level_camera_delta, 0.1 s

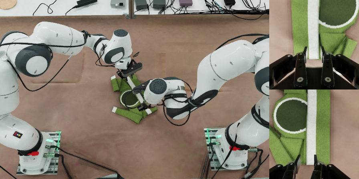R 81 1057 423, -8 99 15, 87 -1 49, 33. L -25 1070 624, 9 98 -15, -87 0 -49, 33. Camera 1125, 1 89 45, 100 -1 0

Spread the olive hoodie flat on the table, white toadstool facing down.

R494507499499501501501 L500500500500500500501
